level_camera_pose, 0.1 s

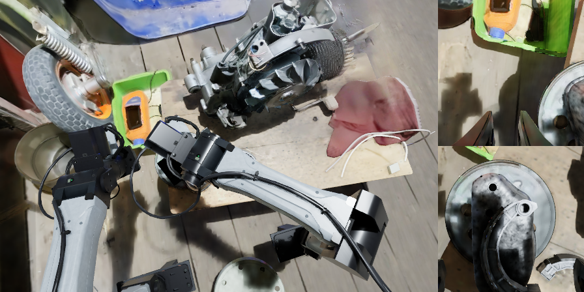R -82 605 145, -22 93 29, 79 0 61, 98. L -260 633 141, -12 90 41, 93 -5 38, 21. Camera 750, 0 96 27, 100 0 0
R480651286478593529579500561098 L435658285488590541593495538021

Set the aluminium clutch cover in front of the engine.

R477656285478594526577500564098 L436657280487591540593497536020
